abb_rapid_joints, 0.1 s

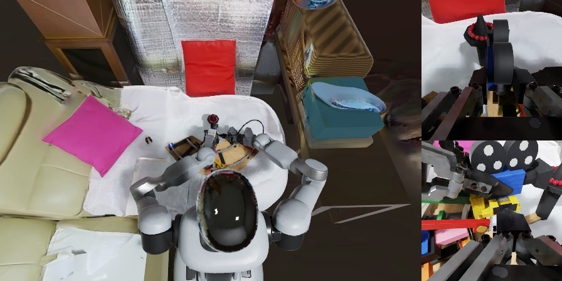R joints -9 52 -54 63 58 5 -30, 613 -31 167, 41 80 -44, 87 -49 -6, 0. L joints 25 -67 37 -89 -63 20 -47, 626 3 185, 82 -18 -55, -22 -98 0, 28. Camera -80 34 1396, 47 -1 -88, -2 -100 -1
T_ROB_R: MoveAbsJ [-8.9,52.5,-53.9,63.2,57.9,5.2,-29.6], vmax, fine, tool0;
T_ROB_R: g_MoveTo 0.0;
T_ROB_L: MoveAbsJ [24.6,-67.2,36.9,-88.7,-63.1,19.9,-47.0], vmax, fine, tool0;
T_ROB_L: g_MoveTo 27.9;

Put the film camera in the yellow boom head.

T_ROB_R: MoveAbsJ [-8.9,52.5,-53.9,63.3,57.9,5.2,-29.6], vmax, fine, tool0;
T_ROB_L: MoveAbsJ [24.6,-67.7,37.0,-88.6,-63.2,20.0,-46.9], vmax, fine, tool0;
T_ROB_L: g_MoveTo 0.0;
